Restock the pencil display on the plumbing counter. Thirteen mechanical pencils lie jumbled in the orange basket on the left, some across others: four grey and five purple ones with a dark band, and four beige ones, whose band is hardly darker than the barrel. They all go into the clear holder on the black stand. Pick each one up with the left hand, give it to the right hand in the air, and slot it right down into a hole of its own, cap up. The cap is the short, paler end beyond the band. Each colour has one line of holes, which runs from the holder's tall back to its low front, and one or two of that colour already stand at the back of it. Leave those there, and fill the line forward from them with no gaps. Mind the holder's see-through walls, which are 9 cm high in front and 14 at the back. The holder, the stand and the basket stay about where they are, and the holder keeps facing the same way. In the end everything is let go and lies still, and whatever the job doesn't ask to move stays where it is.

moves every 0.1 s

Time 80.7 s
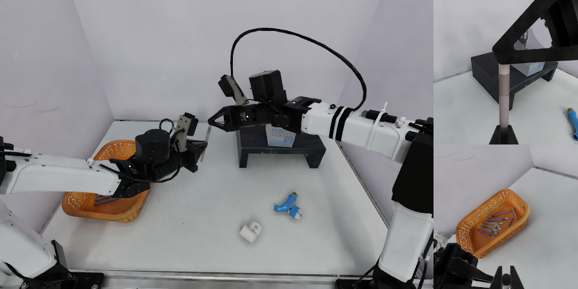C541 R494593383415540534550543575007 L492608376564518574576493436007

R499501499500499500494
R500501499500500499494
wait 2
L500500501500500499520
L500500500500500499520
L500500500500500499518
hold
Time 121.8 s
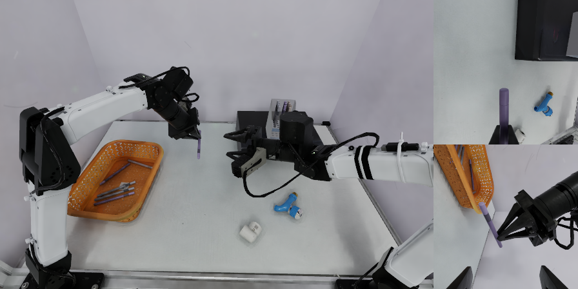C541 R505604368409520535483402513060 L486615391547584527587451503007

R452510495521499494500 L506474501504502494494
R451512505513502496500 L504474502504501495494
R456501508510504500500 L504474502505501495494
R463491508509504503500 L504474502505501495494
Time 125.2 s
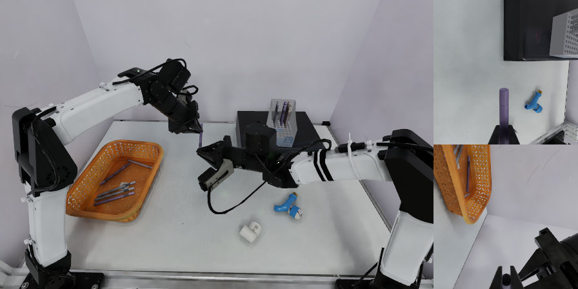C541 R486609368410519539479402498007 L488608391552580529584446500017

L500501500499500501518
hold
hold
hold
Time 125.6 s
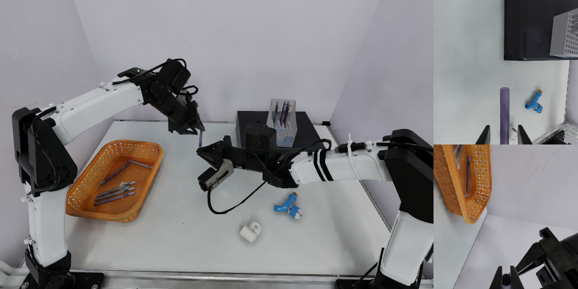C541 R486609368410519539479402498007 L488608390552581529584446500026

L492489501
L484478501
L471481506498493502495
L461489509495487503500
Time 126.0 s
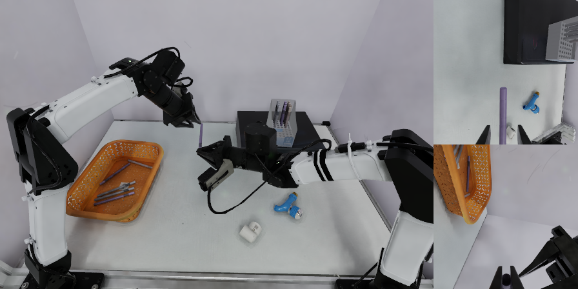C541 R486609368410519539479402498007 L484602392551580531584446501025

R512494505493503503494 L449516516489476506500
R523488509486506507494 L441531522486467507500
R543477517474512513494 L431543526485458508500
R561466522465517518494 L423555525484452509500
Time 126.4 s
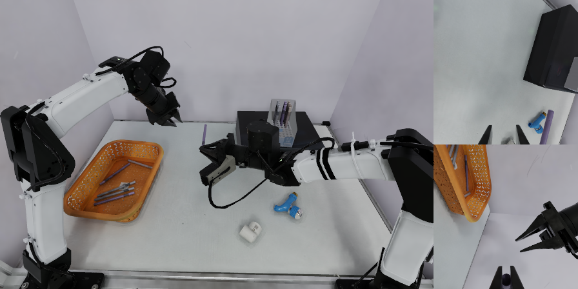C541 R491607371411519542485402511007 L466609400536587534582453533022

R575458524459520521494 L418560520485449509500
R577457523455520523494 L417556519488447509500
R575467519452519523494 L424546515492451508500
R572478518448518522494 L430538512495455508500
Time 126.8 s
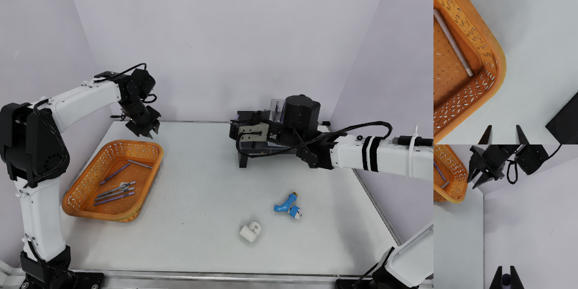C541 R513591381419516556514412545007 L441625404511594532561468573022

R570480518447517522494 L444539507497463507500
R569473518448517524494 L453543503497469506500
R569469516449517525494 L469543501498478505500
R569470513449517525494 L481539502500485503500
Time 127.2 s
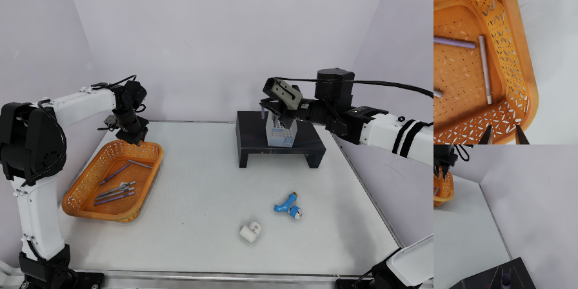C541 R535580392427523564544443570007 L428635405498596529540474588022

R567475515449516525494 L490527503501491502500
R565481518450515524494 L495517503501494502500
R553498532457510519494 L496510503501496502500
R541518544463506513494 L495508501501496502500
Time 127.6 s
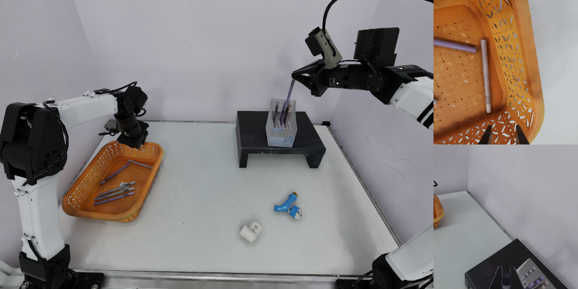C541 R556564404433529569566479573007 L427639406496595530537473589022

R526537547472501508494 L495508499500497502500
R518542546479498505494 L495508498500497502500
R510545533487497503494 L496508497499498502500
R506541526493497503494 L497506498
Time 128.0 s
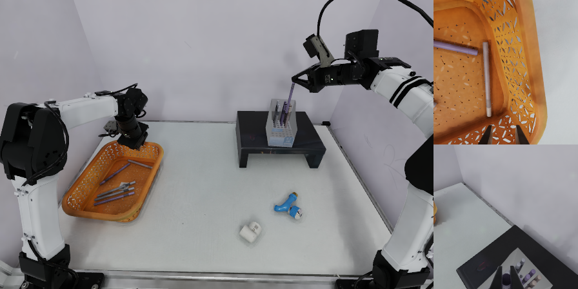C541 R562577421434539564568497573007 L427641406495595530535473590022

R504537515496497502494 L498502499
R504534513499497502494
R506532510499498502494 L500502499
R508531507
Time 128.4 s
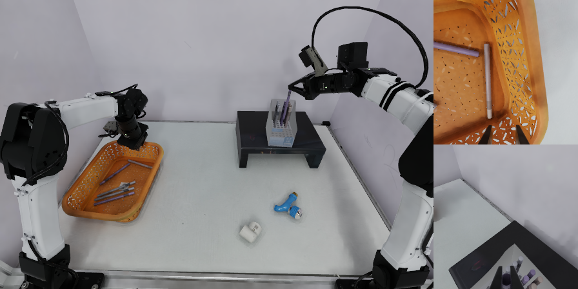C541 R562586425433540563568498574007 L426641406494595530535474590022

R508526504
R507520501
R506517500
R505516499
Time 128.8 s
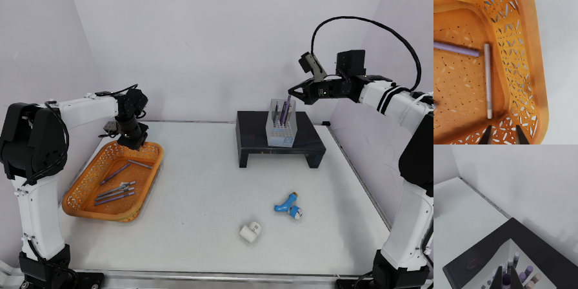C541 R564590426433539563568498573007 L426641406494595530535474590022

R505513498
R504511498
R504511497
R504511497
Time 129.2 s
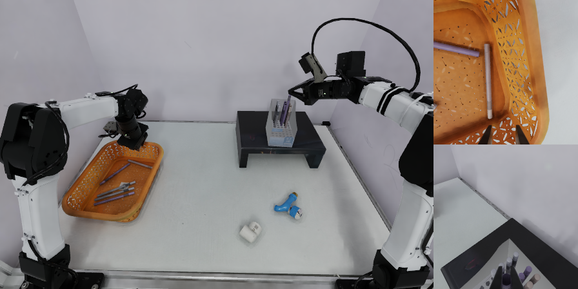C541 R564590426432538563568498574007 L426641406494595530535474590022

R504512497498498500494
R503510497
R502505498
R499502498
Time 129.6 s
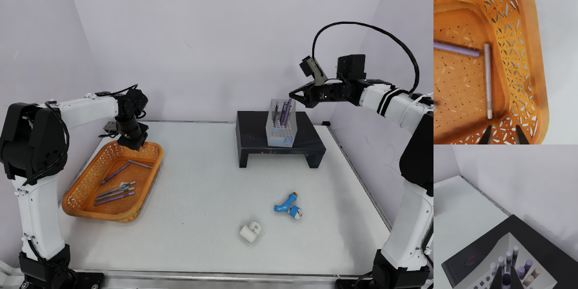C541 R565593426432539562567500574007 L426641406494595530535474590022

hold
hold
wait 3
R499500500500499500494
R498500501500498500494
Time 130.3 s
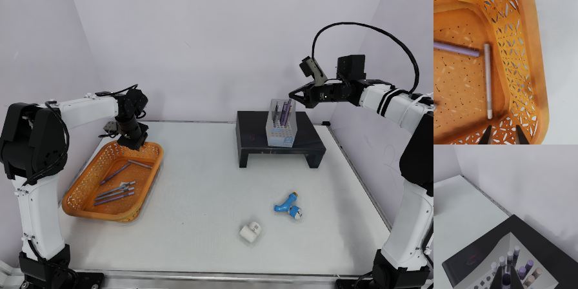C541 R565593425431539561566499575007 L426641406494595530535474590022

R498500501
hold
R499498501
R499496501
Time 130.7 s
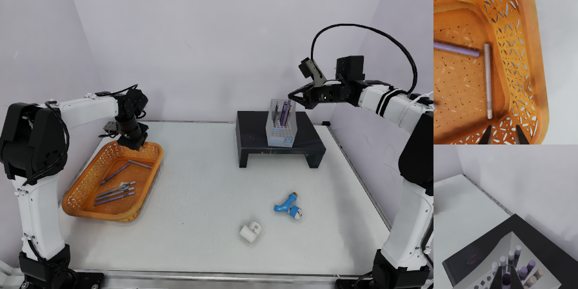C541 R564594425430539560565499576007 L426641406494595530535474590022

R500496500
R500496501
R500496500
R500497500
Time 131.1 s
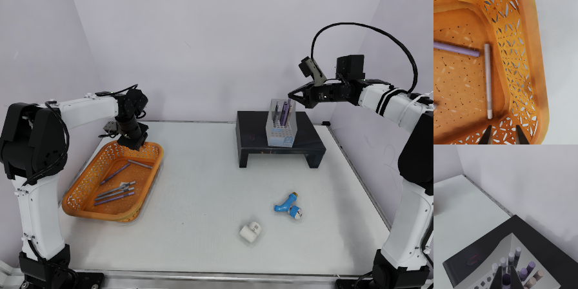C541 R564593426430539560565499576007 L426641406494595530535474590022

hold
hold
hold
R500505502499500500494 L499513499
R500509503 L499527499
